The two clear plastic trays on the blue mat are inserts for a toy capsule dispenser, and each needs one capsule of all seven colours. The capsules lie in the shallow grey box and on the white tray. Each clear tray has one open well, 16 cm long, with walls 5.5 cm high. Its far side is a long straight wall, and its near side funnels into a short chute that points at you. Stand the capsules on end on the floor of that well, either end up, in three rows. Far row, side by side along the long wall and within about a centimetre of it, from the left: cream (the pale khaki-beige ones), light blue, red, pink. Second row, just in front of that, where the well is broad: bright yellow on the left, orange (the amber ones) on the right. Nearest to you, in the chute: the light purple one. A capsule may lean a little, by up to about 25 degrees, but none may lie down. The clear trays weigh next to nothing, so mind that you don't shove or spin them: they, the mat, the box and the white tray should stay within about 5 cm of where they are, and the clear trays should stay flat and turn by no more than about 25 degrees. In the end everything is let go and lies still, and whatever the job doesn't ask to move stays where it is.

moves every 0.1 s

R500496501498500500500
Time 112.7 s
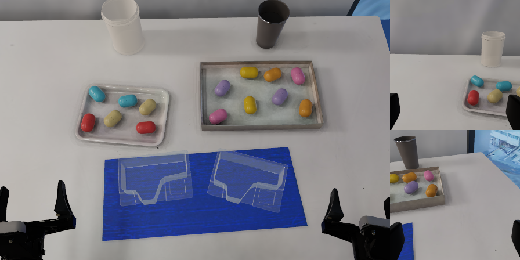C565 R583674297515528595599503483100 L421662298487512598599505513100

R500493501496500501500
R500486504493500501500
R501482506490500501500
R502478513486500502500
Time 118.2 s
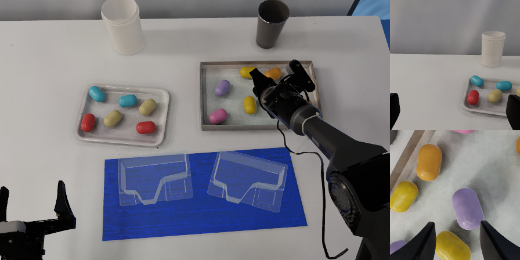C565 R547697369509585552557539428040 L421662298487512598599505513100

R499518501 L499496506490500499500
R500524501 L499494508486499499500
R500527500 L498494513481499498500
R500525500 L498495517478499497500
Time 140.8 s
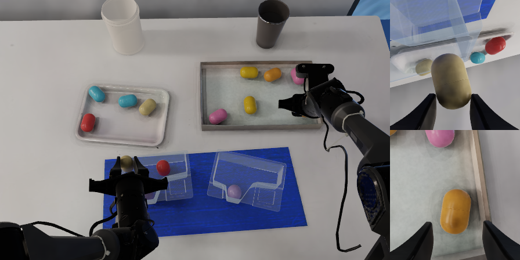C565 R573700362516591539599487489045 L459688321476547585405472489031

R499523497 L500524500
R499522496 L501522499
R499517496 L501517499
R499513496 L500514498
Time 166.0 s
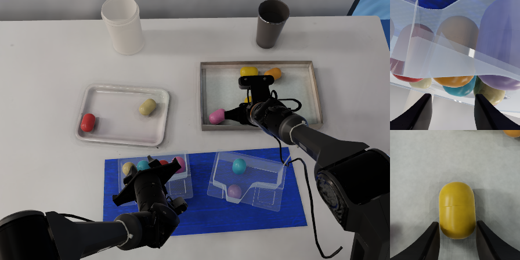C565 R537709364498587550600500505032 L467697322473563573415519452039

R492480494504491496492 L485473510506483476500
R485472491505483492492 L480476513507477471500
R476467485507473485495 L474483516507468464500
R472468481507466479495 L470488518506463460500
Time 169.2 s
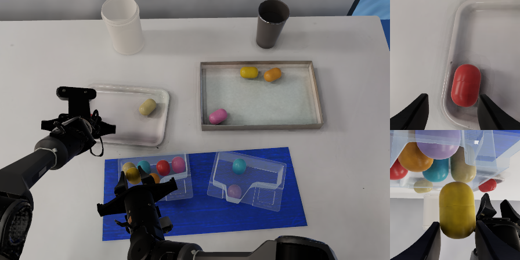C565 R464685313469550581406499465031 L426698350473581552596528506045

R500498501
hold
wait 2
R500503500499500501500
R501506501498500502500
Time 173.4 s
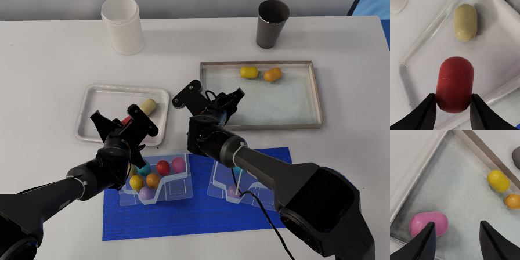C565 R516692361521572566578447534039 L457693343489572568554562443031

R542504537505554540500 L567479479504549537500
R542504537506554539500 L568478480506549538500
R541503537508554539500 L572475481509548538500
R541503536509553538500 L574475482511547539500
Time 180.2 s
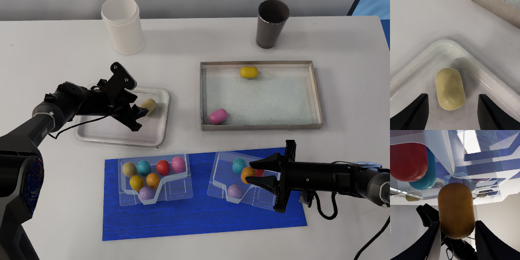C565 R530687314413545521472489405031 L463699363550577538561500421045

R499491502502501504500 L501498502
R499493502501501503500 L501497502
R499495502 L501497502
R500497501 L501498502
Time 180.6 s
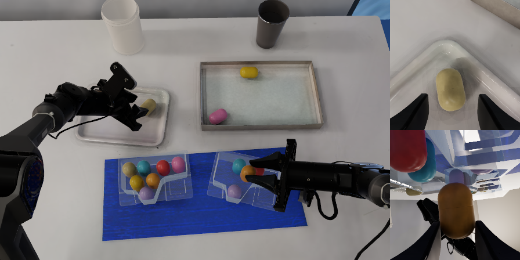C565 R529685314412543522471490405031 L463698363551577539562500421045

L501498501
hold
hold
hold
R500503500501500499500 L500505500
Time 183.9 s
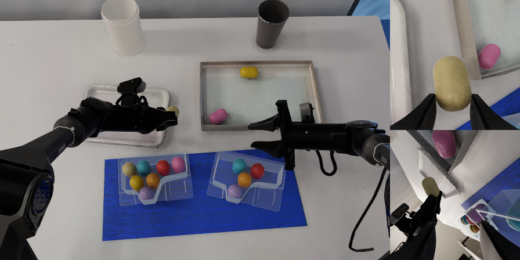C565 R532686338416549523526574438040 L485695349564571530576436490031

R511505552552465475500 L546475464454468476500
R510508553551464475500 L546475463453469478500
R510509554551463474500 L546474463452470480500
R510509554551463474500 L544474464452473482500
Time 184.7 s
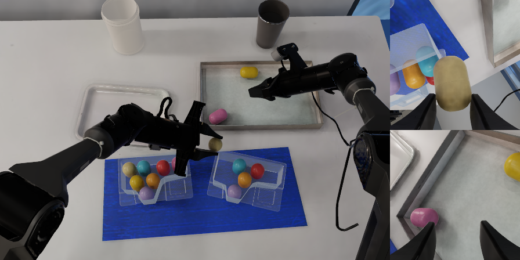C565 R538694373430568521562545564040 L513683328577563508524460588031

R511505552545464474500 L522498484473488497500
R511503547540469476500 L515503489480492499500
R510502542536472477500 L511503492485495499500
R508501535529477481500 L507500496492498499500
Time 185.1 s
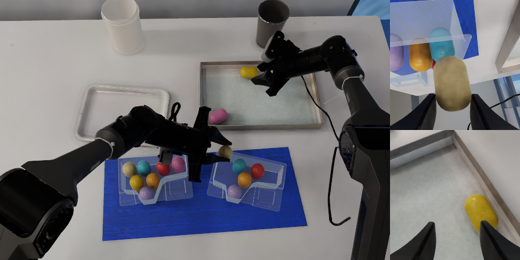C565 R540698387438574527539499592040 L518685325577563502514480597031

R507499531525481483500 L504498498497500500500
R506497523519486487500 L503496499
R505496518515490490500 L502496499
R503494512510495494500 L501497499
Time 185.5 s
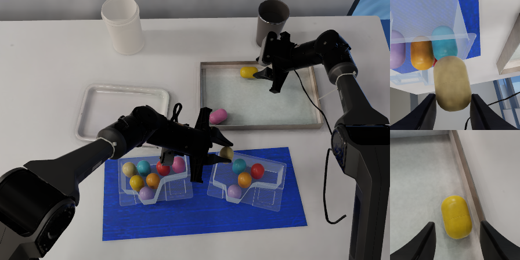C565 R541700393443576530522479595040 L518685324577563501513482598031

R503492509506498497500 L501497500
R503492507505499498500 L501497500
R503492507504500498500 L501498499
R502492506503500499500
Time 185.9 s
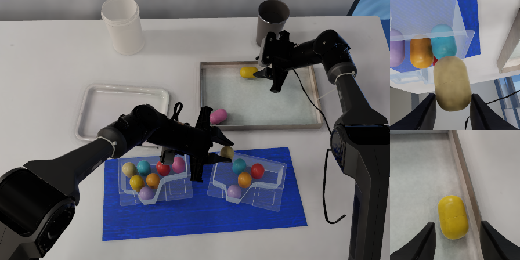C565 R541700394443576531520476595040 L519684324577563501514482597031

R503492506503500499500
R502493504
R501496501
R500498500
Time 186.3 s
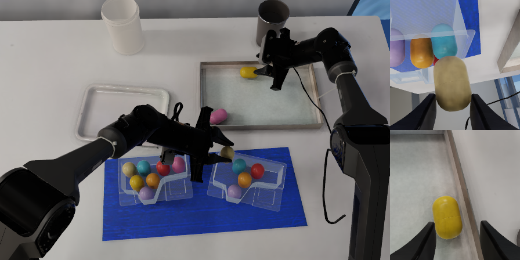C565 R542699395443576532519474595040 L519684324577563501514482597031

R500498500
R500497500
R500498500
R500498500
R500498500
R500498500
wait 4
R499505500 L499502501
R499511501 L498505502
R500518501 L498512502
R500525501 L498519502
R499528500 L499525501
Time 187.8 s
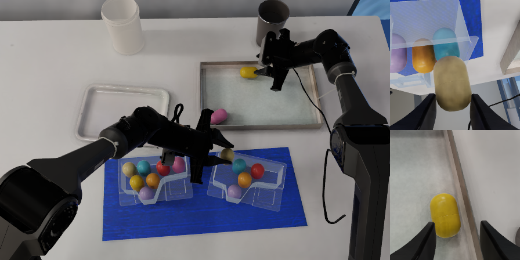C565 R542701396444576534519472594040 L519687323577563500516482597031

R499529499 L499527502
R499524499 L499525504
R499520499 L499522505
R499515499 L498516504
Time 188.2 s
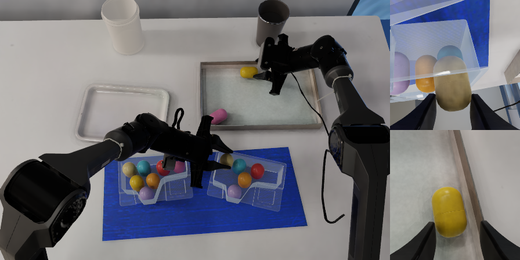C565 R542705396444576533518472594040 L519694323578563499516482597031

R499512499 L498512504
R499511499 L498508504
R499512498 L498506504
R499511498 L498505504
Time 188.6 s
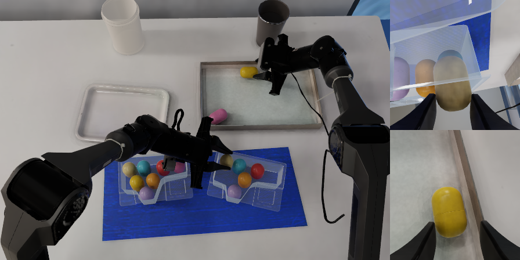C565 R542705396444576534519472594040 L519695323578563499516482597031

R499511498 L498505503
R500511498498501501495 L499505503499498501514
R500510498498501500495 L499503502499499501508
R501509498498501500492
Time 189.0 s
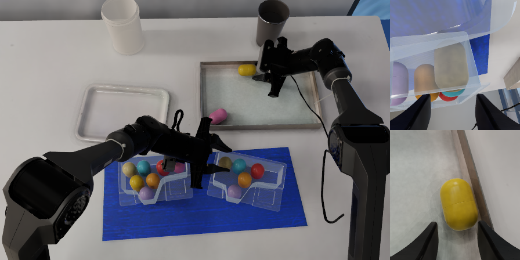C565 R542708395444576533520474594034 L519696324577563500514482597040

R500502500500500500492
R499491499501499499492 L498494502502500500500
R499485498502499498492 L496489502503500499500
R495479486500498492492 L484482502509503502500
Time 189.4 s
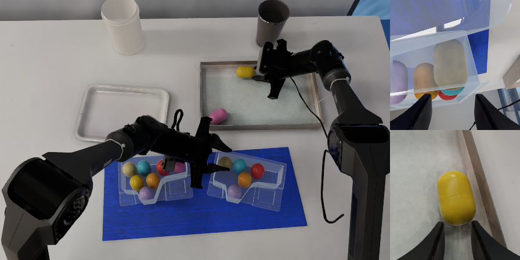C565 R542709394444577532519475595022 L518695324577563501514481597040

R493472475499496486492 L472477501514506504500
R488468458498493475492 L452478501521510509500
R485468446497491468493 L437482500526513513500
R483467434500488460494 L426484500530515518500
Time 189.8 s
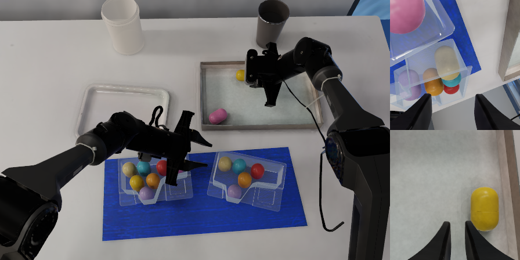C565 R537701379465590524503475597011 L503688325571569508526463589040

R483467426504486454495 L422485500532516520500
R484466422510483453495 L419485500532516523500
R486466424515480453495 L419485501532515525500
R487468429521476457500 L418484501530515527500
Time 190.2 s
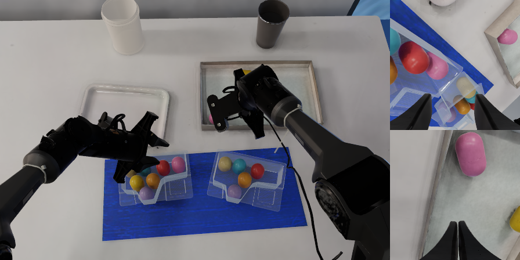C565 R529691352507595531466473590000 L477682324556580523551445567040

R488469434525472460500 L417484501529514529500
R488473440527468466500 L417483502527514532500
R487476445528466471500 L417483501525513534500
R488483455525467477506 L416482501521512537500
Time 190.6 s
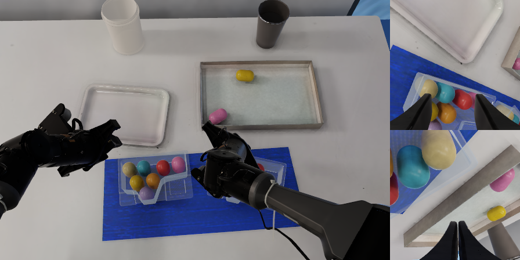C565 R524686332522579557429474565000 L453677324536585538573449545040

R488490462522468481500 L416482501518511538500
R489494472518473486500 L421482501513510537500
R490495477515477489500 L426483500510510536500
R493494485512483493500 L437485500506508531500
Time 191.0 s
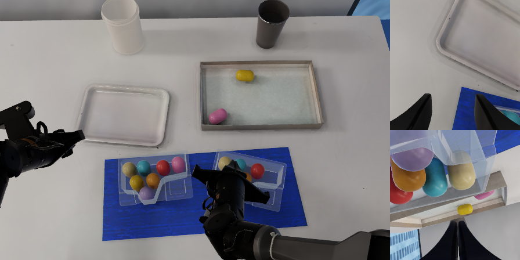C565 R520687318512563577406482529000 L425672324503587549594480528040

R495493490509488496500 L446485502504507527500
R497491497507494498500 L459486503502505520500
R498490501505497500500 L469487504502504516500
R500490503504499501500 L482490504502502510500
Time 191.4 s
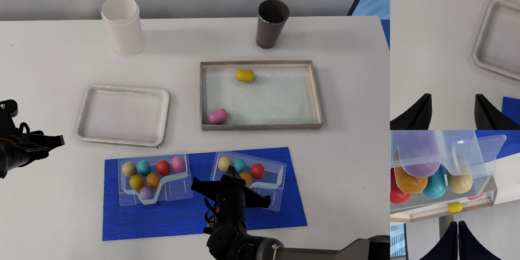C565 R519687315507559580403484521000 L413670324489586550597499523040

R501491504504500501500 L490493503502501506500
R501491504504500501500 L494493503502501503500
R500491504503500501500 L496493504502501502500
R500493503 L497494504502500502500
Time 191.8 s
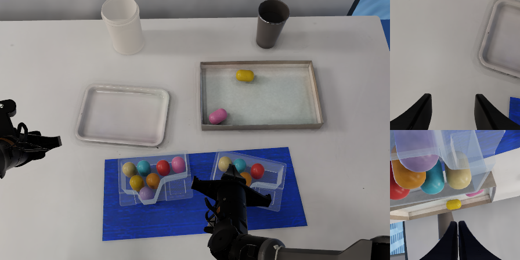C565 R519686316507558581403483520000 L411669324487586550598502522040

R501495502 L497494504
R500497501 L498496503
L498497502
L499498501
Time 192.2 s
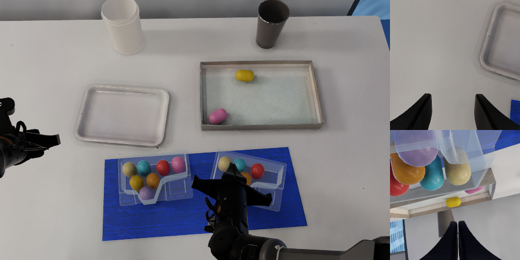C565 R519685316507557582403483520000 L411668324486585551597503522040

hold
hold
hold
hold
R501500504499504501500
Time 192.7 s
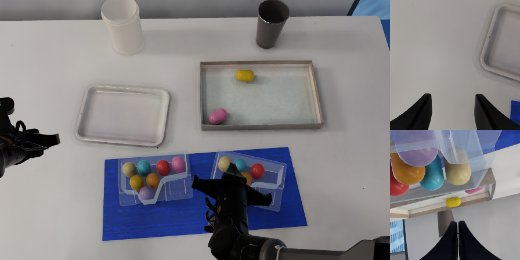C565 R519685316507557582404483520000 L410668324485585551597503522040

R503501509497508502500
R506502516494516505500
R510506521490521506500
R514510529486528510500
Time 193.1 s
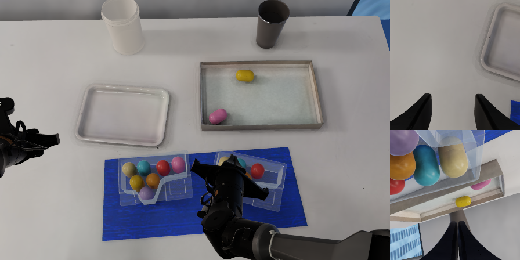C565 R520684321514560578408478533000 L410668324485585551597503522040

R515513534482533513500
R517515542478538519500
R517517548475540525500
R517518554474539532540
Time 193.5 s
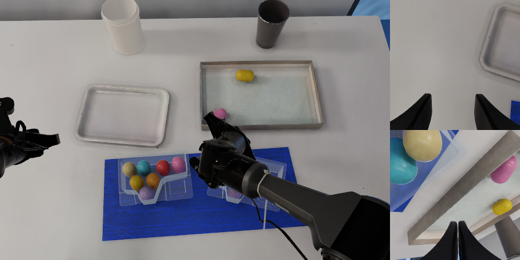C565 R526687338527582551441473576006 L410668324485585551597503522040

R516519558474538538540
R515519564477533545532
R514518568479529549513
R512516570485523552500
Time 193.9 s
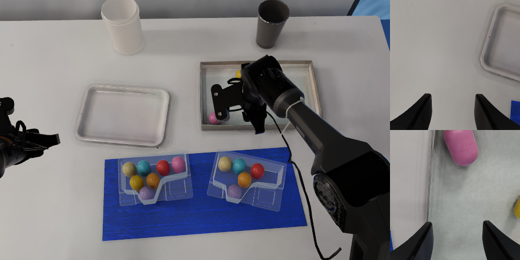C565 R533692360498598522488478597045 L410668324485585551597503522040

R510513570490519553500
R507511564496514549500
R506508559501511545500
R504505550504508537500
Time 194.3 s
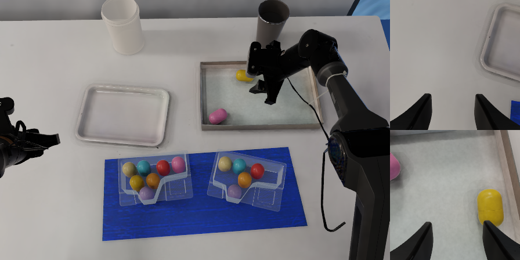C565 R538697381453586520516486598045 L410668324485585551597503522040

R503503543506506531500
R502501533505504523500
R501501525505503518500
R500500515503502511500
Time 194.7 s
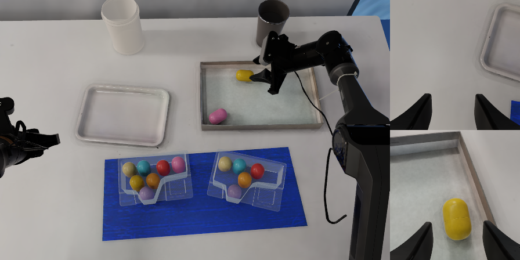C565 R539699391435571526524487596045 L410668324485585551597503522040

R500499508502502506500
R500498505501501503500
R500498504501501503500
R500498504501501503500
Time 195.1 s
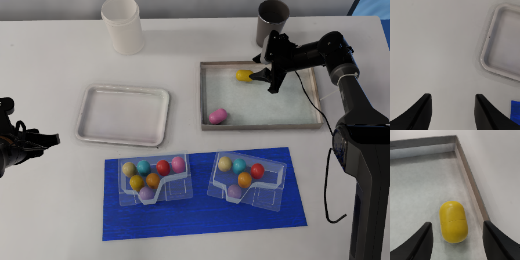C565 R538698391433570526524487596045 L410668324485585551597503522040

R501499504501502502500
R501500503
R502501503
R502501502
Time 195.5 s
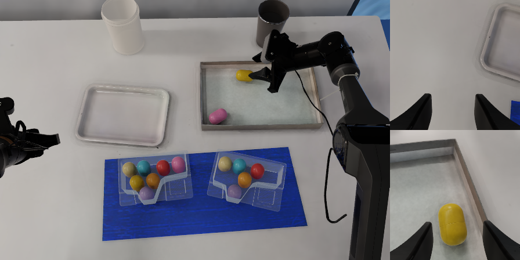C565 R538698392432568527525487596045 L410668324485585551597503522040

R501502501
R501502501
hold
hold
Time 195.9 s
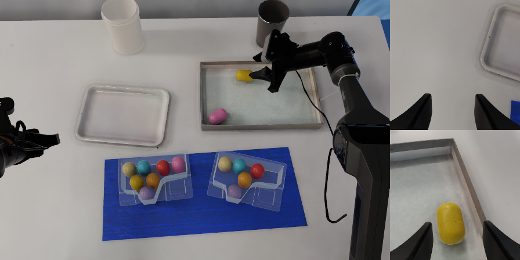C565 R538698392432568528526487596045 L410668324485585551597503522040

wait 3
R500506499
R500512500
R500518500
R499521500
